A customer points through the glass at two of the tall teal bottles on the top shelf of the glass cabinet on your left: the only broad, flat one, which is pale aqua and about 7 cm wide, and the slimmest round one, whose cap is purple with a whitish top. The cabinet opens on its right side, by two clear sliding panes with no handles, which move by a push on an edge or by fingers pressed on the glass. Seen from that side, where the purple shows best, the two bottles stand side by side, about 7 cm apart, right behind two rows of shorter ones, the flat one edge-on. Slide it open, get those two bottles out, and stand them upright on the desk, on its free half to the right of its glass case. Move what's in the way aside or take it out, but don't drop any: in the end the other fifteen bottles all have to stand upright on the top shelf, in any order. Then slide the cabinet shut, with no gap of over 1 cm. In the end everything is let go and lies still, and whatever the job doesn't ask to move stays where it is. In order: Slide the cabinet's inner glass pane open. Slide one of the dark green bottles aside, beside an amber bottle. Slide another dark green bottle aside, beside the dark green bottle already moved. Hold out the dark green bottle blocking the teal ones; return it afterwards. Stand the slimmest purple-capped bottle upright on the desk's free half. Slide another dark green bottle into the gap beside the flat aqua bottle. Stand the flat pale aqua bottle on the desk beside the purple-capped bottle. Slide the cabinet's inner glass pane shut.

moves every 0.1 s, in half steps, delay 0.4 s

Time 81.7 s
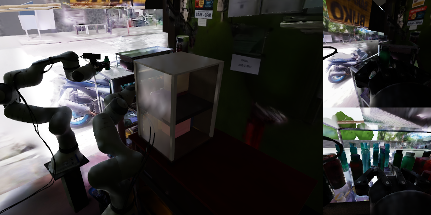C528 R442654641439499579579500561037e438633482 L402592610526500597597500474037e277613505

R485502526
R492504514498498499463
R499498507500498500463
R504498501500500500465
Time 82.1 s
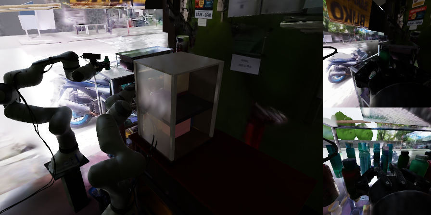C528 R436654649439499579579500561037e442638485 L402592610526500597597500474037e277613505

R500502500498500499473
R497496500498500499473e508488499
R498490499500500500473e510486497
R500490500
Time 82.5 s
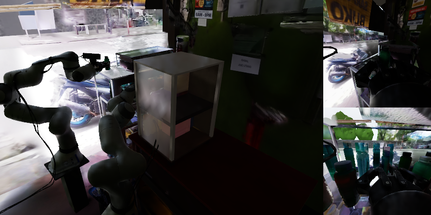C528 R435654650438499579579500562027e444641486 L402592610526500597597500474037e277613505

R503496500
hold
hold
hold
